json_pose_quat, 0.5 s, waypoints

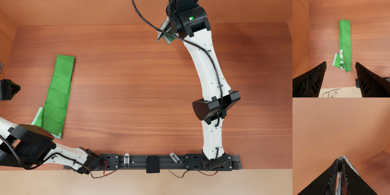R 582 -128 445, 93 -33 -17, -36 -91 -21, 11. L 257 513 288, 45 -4 -89, -7 -100 1, 63. Camera 12 12 890, 32 1 -95, 0 -100 -1
{"right": {"position": [0.582, -0.128, 0.445], "rotation": [0.041, 0.734, -0.210, 0.644], "gripper": 0.011}, "left": {"position": [0.257, 0.513, 0.288], "rotation": [0.014, 0.972, -0.034, 0.232], "gripper": 0.063}}

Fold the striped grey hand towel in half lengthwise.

{"right": {"position": [0.590, -0.125, 0.424], "rotation": [0.052, 0.741, -0.219, 0.633], "gripper": 0.000}, "left": {"rotation": [0.016, 0.971, -0.035, 0.237], "gripper": 0.062}}
